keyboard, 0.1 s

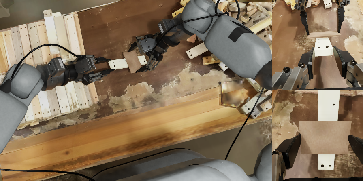R -8 1196 293, -61 75 -25, -36 1 93, 75. L -84 1154 268, 74 61 29, 36 1 -93, 30. Camera 1257, 0 99 16, 100 0 0

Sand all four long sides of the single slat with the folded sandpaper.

R> s1 x41 L> x30
